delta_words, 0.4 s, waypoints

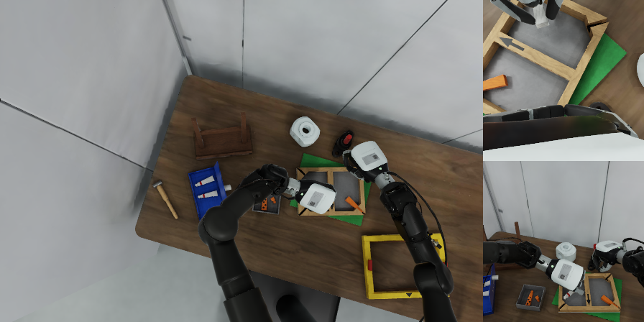R 347 1165 158, -37 91 -20, -47 0 88, 0, tips -51 144 165, -48 161 162, -38 120 98, -57 127 97, -78 130 93. L 251 1168 71, 16 97 17, 73 0 -69, 16, tips 59 135 170, 56 171 163, 42 123 105, 60 125 99, 80 126 100. Camera 1218, 0 99 15, 100 0 0

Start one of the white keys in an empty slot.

R right 0 tipaway 0t500499500i500499500 L right 3 down 11 near 1 cw 1 close 16t500500500i500500500m500500500
